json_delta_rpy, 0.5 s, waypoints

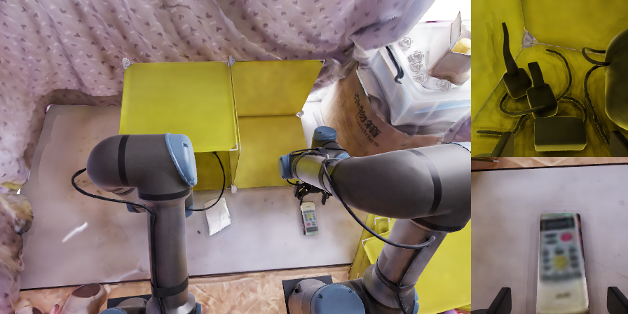R 339 -367 52, -56 3 -83, 6 100 -1, 87. L 625 176 42, 72 22 -65, 28 -96 0, 88. Camera 79 12 1113, 41 -9 -91, -10 -99 5

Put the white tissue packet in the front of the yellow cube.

{"right": {"position": {"x": -0.1, "y": 0.1, "z": 0.1}, "grip": 1.00}, "left": {"position": {"x": -90.8, "y": -45.4, "z": 61.9}, "rotation": {"roll": 1.7, "pitch": -0.1, "yaw": 1.2}}}
